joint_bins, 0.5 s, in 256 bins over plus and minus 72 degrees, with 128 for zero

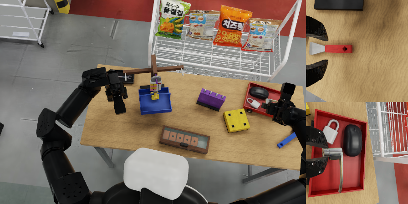R joints 79 -117 -49 -69 -120 29 -10, 563 -534 66, 49 -9 -87, -19 -98 0, 21. L joints -61 36 -59 -69 -42 -43 -80, 533 221 64, 13 4 -99, -31 95 0, 47. Camera -8 16 1328, 39 2 -92, 9 -100 2

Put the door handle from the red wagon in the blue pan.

120 136 126 110 127 130 114 0 128 128 128 128 128 128 128 130
